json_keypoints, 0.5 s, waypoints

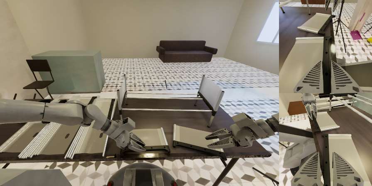R 143 -341 85, 20 69 -69, 96 -28 0, 40. L 148 6 32, 4 -70 -71, -100 -5 0, 24. Base. Camera -236 27 596, 87 0 -50, 0 -100 1
{"right": {"points": [118.2, -424.1, 168.1, 113.5, -332.7, 84.8, 171.5, -349.7, 84.9]}, "left": {"points": [143.2, 89.5, 118.1, 125.6, 4.5, 32.4, 169.8, 6.8, 32.4]}, "base": [0.0, 0.0, 0.000]}

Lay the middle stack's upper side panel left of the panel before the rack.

{"right": {"points": [118.3, -424.1, 168.1, 112.7, -332.5, 84.8, 172.5, -350.0, 84.8]}, "left": {"points": [141.0, 90.6, 115.7, 135.1, 6.7, 29.5, 155.1, 7.7, 29.5]}, "base": [-0.2, 0.1, 0.000]}
